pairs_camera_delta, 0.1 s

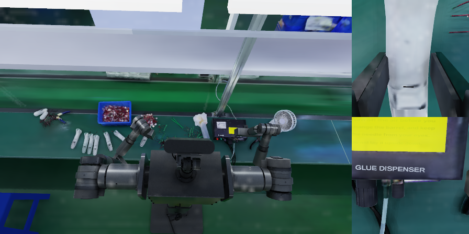R 451 121 1330, -2 20 98, 100 5 1, 80. L -209 134 1363, 1 40 92, 91 37 -17, 26. Camera 1324, 2 -49 -87

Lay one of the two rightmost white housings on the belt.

R: position x=-3 y=-1 z=+1 | L: position x=+0 y=-13 z=+1 rotation rx=-0.3 ry=+0.5 rz=+0.0 grip=-26
